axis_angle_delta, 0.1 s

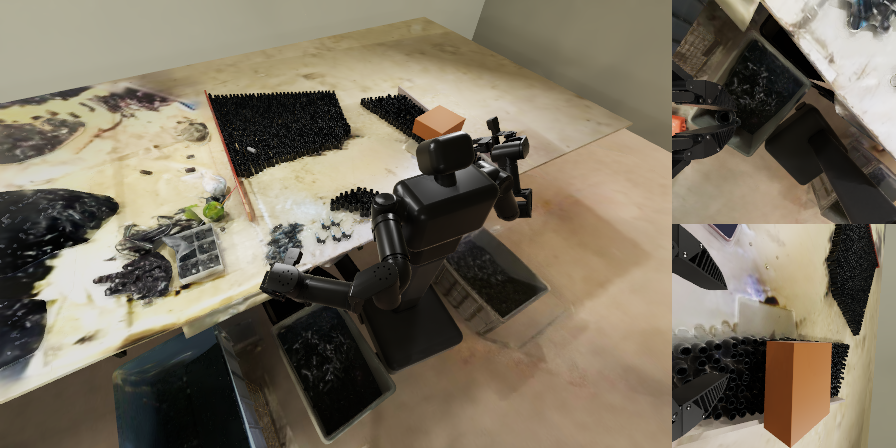R 368 -440 139, 76 30 -58, 38 -93 2, 94. L -87 557 56, -3 -36 -93, -63 -72 29, 18. Camera -511 593 1064, 56 -21 -80, -35 -94 0

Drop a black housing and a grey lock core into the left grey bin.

left position: -9.4 -2.4 -1.1; rotation: -0.42 0.73 0.55 8.4; gripper: 0.0
